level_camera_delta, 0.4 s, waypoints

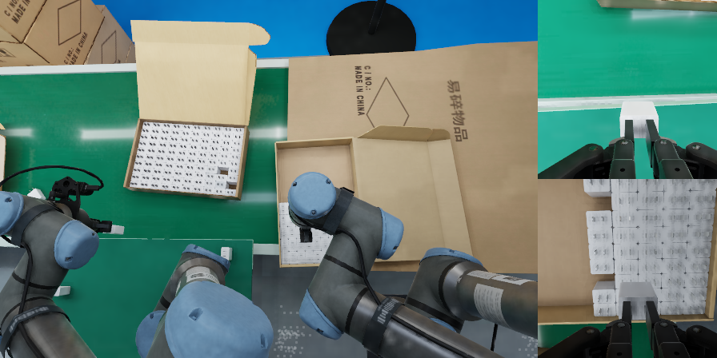R 26 799 98, -1 100 0, 2 0 -100, 14. L -507 800 77, 0 100 1, 100 0 -5, 12. Camera 934, -8 97 25, 100 8 0

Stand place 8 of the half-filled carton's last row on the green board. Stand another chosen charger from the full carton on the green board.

R412500457500502499486 L386500419500498500488
